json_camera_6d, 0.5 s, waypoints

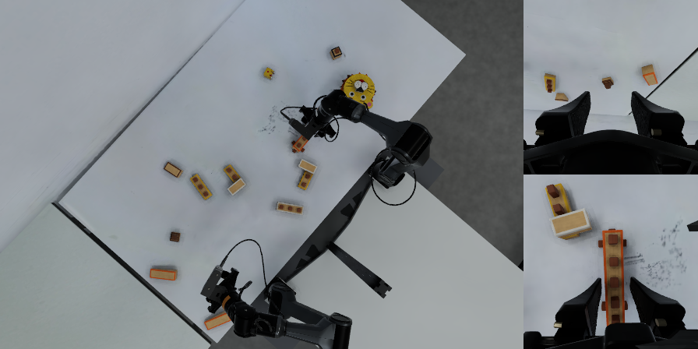R 175 -160 1296, -17 23 96, -76 -65 2, 47. L -151 331 1160, -48 -26 84, -51 86 -2, 54. Camera 1340, 0 -4 -100
{"right": {"position": [0.175, -0.160, 1.296], "rotation": [-0.622, 0.728, -0.290, -0.764, -0.645, 0.019], "gripper": 0.047}, "left": {"position": [-0.151, 0.331, 1.160], "rotation": [0.710, 0.443, 0.548, -0.515, 0.857, -0.025], "gripper": 0.054}}

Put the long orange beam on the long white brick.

{"right": {"position": [0.174, -0.156, 1.301], "rotation": [-0.630, 0.723, -0.285, -0.761, -0.647, 0.042], "gripper": 0.049}, "left": {"position": [-0.151, 0.331, 1.161], "rotation": [0.710, 0.443, 0.548, -0.514, 0.857, -0.027], "gripper": 0.055}}
